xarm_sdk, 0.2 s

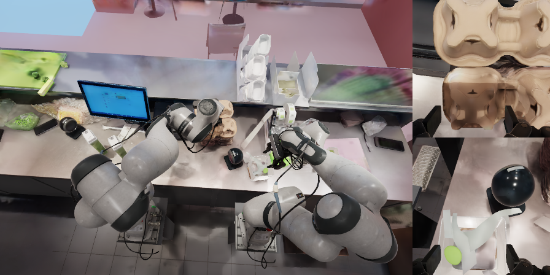R 279 -345 176, -9 47 -88, 98 18 0, 83. L 406 -18 276, 33 0 -94, 17 -98 6, 81. Camera -180 -33 1250, 47 2 -88, 6 -100 2
right.set_servo_cartesian([279.0, -344.7, 176.2, -179.8, -28.6, 100.5])
right.set_gripper_position(789)
left.set_servo_cartesian([405.7, -18.5, 275.5, 176.5, -19.0, 10.8])
left.set_gripper_position(776)

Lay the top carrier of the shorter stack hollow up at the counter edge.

right.set_servo_cartesian([264.9, -345.4, 226.4, -175.6, -26.8, 95.6])
right.set_gripper_position(786)
left.set_servo_cartesian([409.5, -16.6, 255.4, 176.5, -18.9, 10.9])
left.set_gripper_position(784)
